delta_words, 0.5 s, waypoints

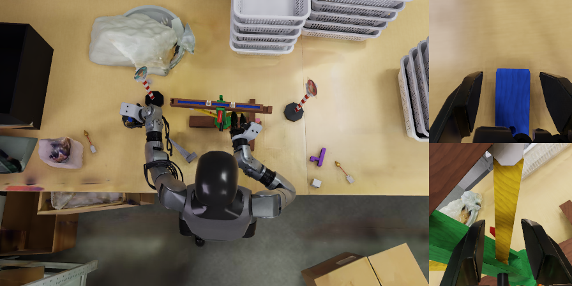R 86 1178 366, -6 20 98, 75 66 -9, 34. L -348 1314 397, -71 69 12, 16 -1 99, 54. Camera 1340, 0 98 22, 100 0 0

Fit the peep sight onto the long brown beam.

R right 0 tipaway 0 open 1 L right 1 down 3 near 1 tipaway 0 close 1
